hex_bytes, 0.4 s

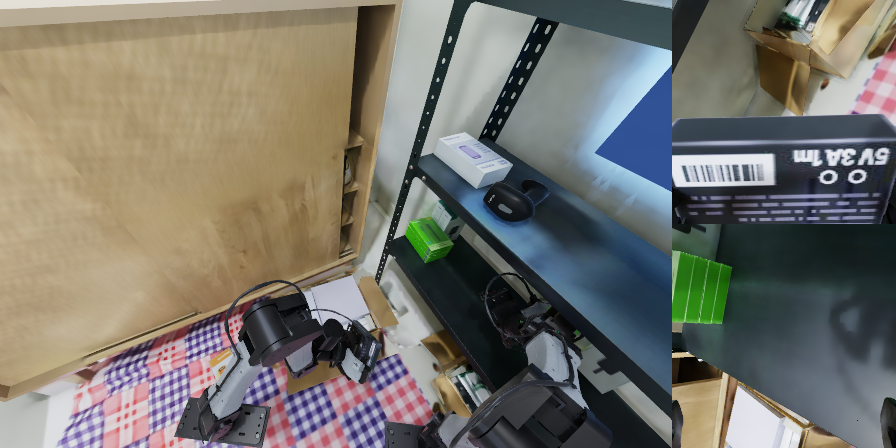R 457 690 313, -1 68 74, 49 64 -59, 97. L 121 851 243, 87 49 11, -29 67 -69, 89. Camera 1214, 2 74 67, 100 -3 0

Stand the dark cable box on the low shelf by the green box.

582441A2DB053CD9D00017ED2E677CA45A509A129F
